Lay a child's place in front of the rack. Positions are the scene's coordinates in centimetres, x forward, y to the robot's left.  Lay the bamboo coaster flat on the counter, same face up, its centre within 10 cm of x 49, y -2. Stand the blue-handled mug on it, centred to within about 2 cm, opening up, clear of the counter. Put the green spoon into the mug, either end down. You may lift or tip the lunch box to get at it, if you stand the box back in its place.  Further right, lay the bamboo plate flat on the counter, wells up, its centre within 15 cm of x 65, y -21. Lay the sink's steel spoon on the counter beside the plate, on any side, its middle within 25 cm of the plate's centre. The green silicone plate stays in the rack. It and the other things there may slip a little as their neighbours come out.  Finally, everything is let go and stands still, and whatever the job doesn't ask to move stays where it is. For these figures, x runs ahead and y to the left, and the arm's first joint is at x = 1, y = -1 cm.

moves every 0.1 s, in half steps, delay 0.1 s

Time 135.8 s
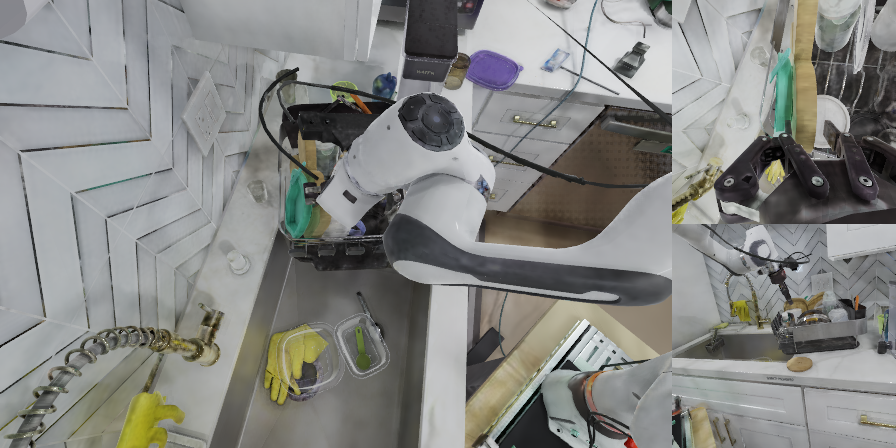C563 R494643333465590527593528525045e620568259

R491500505504502505500
R495502504
hold
R502504499
R504502499
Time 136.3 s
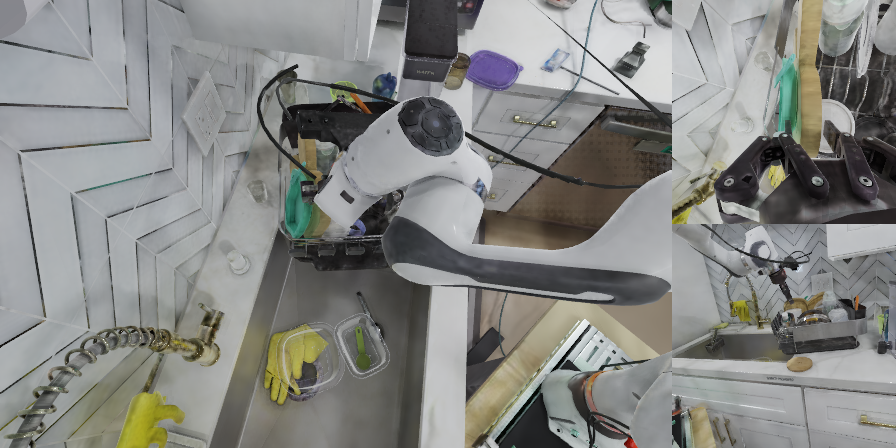C563 R492643334463588529592530524045e620569260

R506502498
R506502498
R506502498
R506500498
R506498498
R504496499
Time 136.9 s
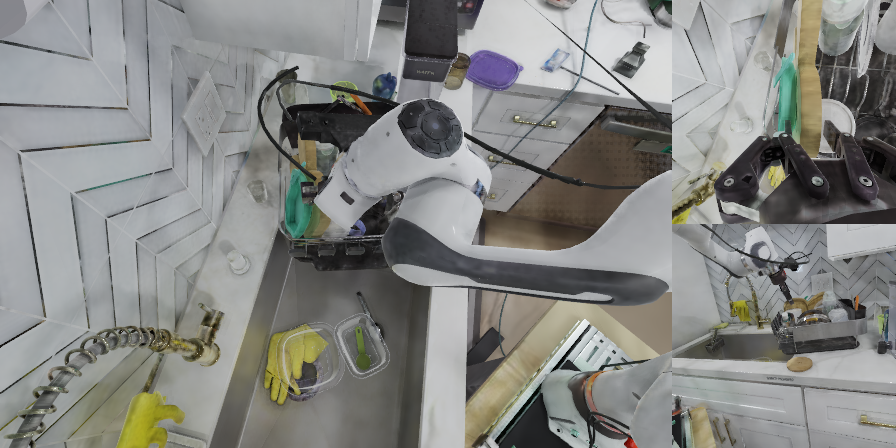C563 R492643334463588529592530524045e620569260

R504496499
R504496499502500499460
R504496499502500499460
R504498499499500498460
R504498499499500498467
R504500499499500498476
